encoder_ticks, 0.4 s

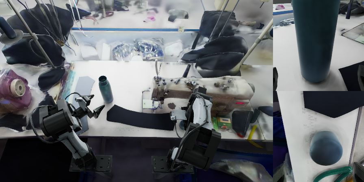R joints -22 80 53 -64 1 -111, 199 -290 73, -2 0 -100, 100 0 -2, 79. L joints 31 105 19 60 73 23, 320 209 76, 71 -69 -13, -69 -72 5, 98. Camera -129 -22 915, 53 0 -85, 2 -100 0
1803,2963,2646,1324,2054,781,79,2395,3241,2263,2726,2873,2305,98

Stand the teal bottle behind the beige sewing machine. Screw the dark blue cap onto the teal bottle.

1803,2982,2613,1362,2054,782,78,2319,3292,2280,2819,2813,2242,98
